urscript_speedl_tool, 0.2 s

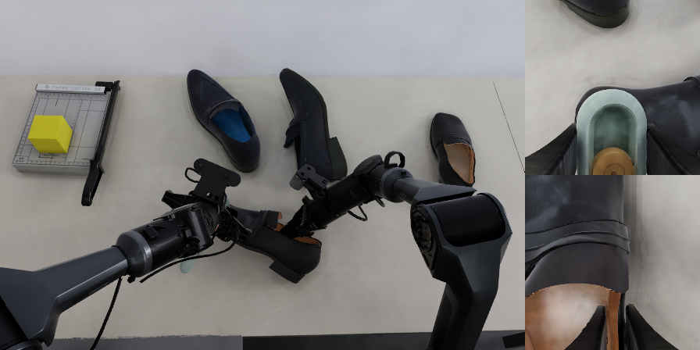R 81 819 302, -71 66 -25, 40 66 64, 13. L -64 739 315, 11 85 51, 90 13 -41, 43. Camera 859, 3 88 47, 100 -4 0

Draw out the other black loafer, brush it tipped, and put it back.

speedl(in_tool([0.000, 0.000, 0.000, 0.00, 0.00, -0.02]), a=5) # right
rq_move(255) # right
speedl(in_tool([0.010, -0.038, -0.073, 0.03, -0.03, -0.05]), a=5) # left
rq_move(255) # left
